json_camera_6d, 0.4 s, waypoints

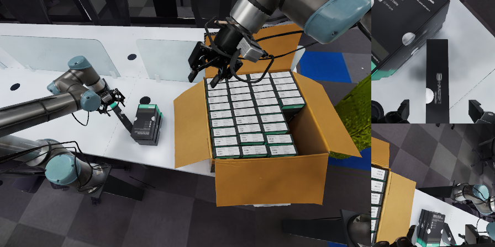R 47 -120 493, -46 57 68, -86 -9 -51, 74. L -380 -71 943, 20 58 79, -77 59 -24, 87. Camera 879, -10 -48 -87
{"right": {"position": [0.047, -0.120, 0.493], "rotation": [0.228, 0.814, -0.534, -0.857, -0.093, -0.508], "gripper": 0.074}, "left": {"position": [-0.380, -0.071, 0.943], "rotation": [0.606, 0.555, -0.570, -0.769, 0.592, -0.242], "gripper": 0.087}}

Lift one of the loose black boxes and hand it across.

{"right": {"position": [0.047, -0.120, 0.493], "rotation": [0.228, 0.814, -0.535, -0.857, -0.093, -0.507], "gripper": 0.074}, "left": {"position": [-0.377, -0.065, 0.951], "rotation": [0.602, 0.557, -0.572, -0.773, 0.587, -0.241], "gripper": 0.081}}
